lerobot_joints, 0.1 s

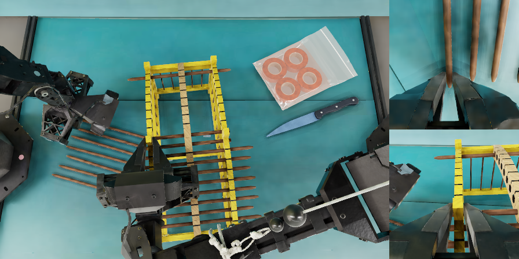R joints 22 50 -39 -69 100 106, -4 85 190, 95 11 -31, 10 -99 -3, 9. L joints 28 -3 58 0 35 45, 101 275 12, 0 1 -100, -96 28 0, 4. Camera -135 6 694, 29 1 -96, 0 -100 -1
{"right_j1.pos": 21.6, "right_j2.pos": 49.8, "right_j3.pos": -39.1, "right_j4.pos": -69.1, "right_j5.pos": 99.6, "right_j6.pos": 106.1, "right_grip.pos": 15, "left_j1.pos": 28.3, "left_j2.pos": -3.2, "left_j3.pos": 58.2, "left_j4.pos": 0.2, "left_j5.pos": 35.2, "left_j6.pos": 44.7, "left_grip.pos": 7}

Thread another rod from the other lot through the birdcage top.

{"right_j1.pos": 21.5, "right_j2.pos": 50.8, "right_j3.pos": -39.3, "right_j4.pos": -68.1, "right_j5.pos": 99.6, "right_j6.pos": 105.7, "right_grip.pos": 0, "left_j1.pos": 29.5, "left_j2.pos": -4.8, "left_j3.pos": 58.8, "left_j4.pos": 0.3, "left_j5.pos": 36.3, "left_j6.pos": 46.0, "left_grip.pos": 0}
